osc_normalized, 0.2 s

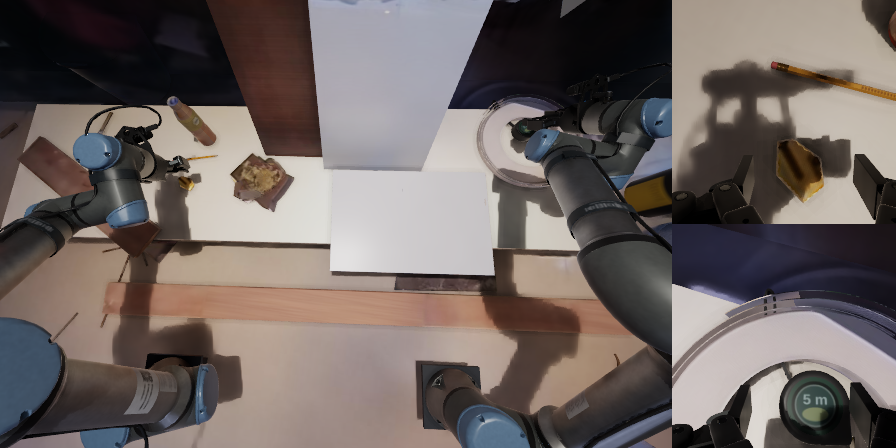R 814 -666 94, 54 20 -82, 35 -94 0, 68. L 622 448 65, 25 12 -96, 41 -91 0, 68. Camera 310 -87 842, 21 3 -98, 3 -100 -2

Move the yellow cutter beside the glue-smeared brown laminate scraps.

[0.000, 0.000, 0.000, 0.000, 0.000, 0.000, -0.56, -0.007, -0.002, -0.012, -0.008, 0.015, 0.000, -0.56]
